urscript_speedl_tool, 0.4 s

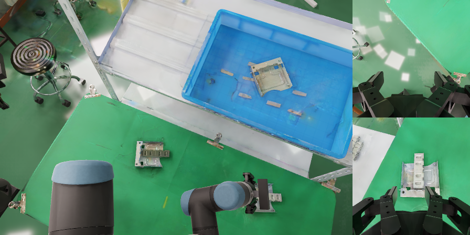R 283 999 150, 49 85 17, 1 19 -98, 47. L -596 811 444, 0 100 -1, 39 -1 -92, 85. Camera 1135, 0 91 41, 100 0 0

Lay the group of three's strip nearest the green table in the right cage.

speedl(in_tool([-0.001, -0.001, 0.001, 0.00, 0.00, 0.00]), a=5) # right
rq_move(113) # right
speedl(in_tool([0.000, 0.000, 0.000, 0.00, 0.00, 0.00]), a=5) # left
rq_move(0) # left
